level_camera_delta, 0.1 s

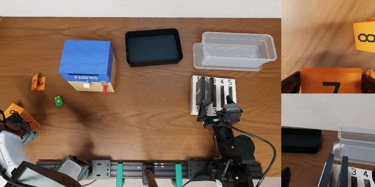R 261 605 178, -9 8 99, 99 -6 10, 91. L -460 699 97, -37 89 27, -58 -45 68, 65. Camera 786, 0 95 32, 100 0 0

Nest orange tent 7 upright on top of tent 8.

R500500500500500500500 L499496497487514521495
